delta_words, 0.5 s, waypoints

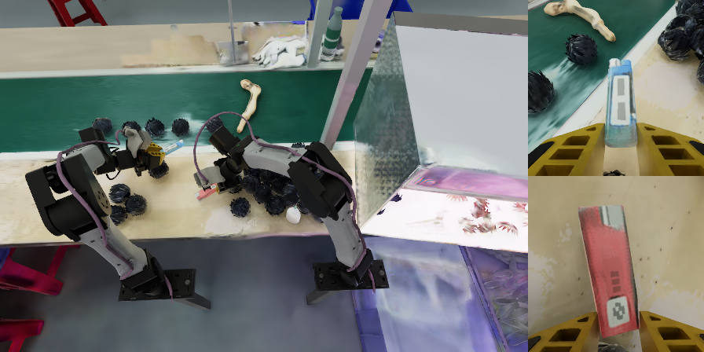R -153 807 417, -52 85 -6, -45 -22 86, 25. L -330 738 497, 75 42 51, 57 -2 -82, 20. Camera 865, 0 87 49, 100 0 0

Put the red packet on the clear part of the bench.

R left 14 down 27 near 6 ccw 2 tipleft 2 close 11 L close 12
